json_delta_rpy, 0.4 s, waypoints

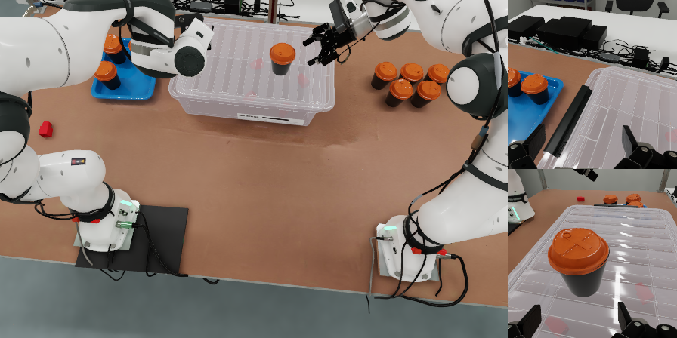R 574 -125 242, -17 80 -58, 98 20 -1, 89. L 519 282 299, 75 27 -61, 33 -95 -2, 89. Camera -202 -2 1038, 37 2 -93, 9 -100 1

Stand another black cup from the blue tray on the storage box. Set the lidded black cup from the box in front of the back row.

{"right": {"position": {"x": -2.1, "y": -7.1, "z": 5.9}, "rotation": {"roll": 0.2, "pitch": -0.2, "yaw": -0.4}, "grip": 1.00}, "left": {"position": {"x": -16.6, "y": 153.5, "z": 18.3}, "rotation": {"roll": 0.0, "pitch": -2.7, "yaw": 20.0}, "grip": 1.00}}
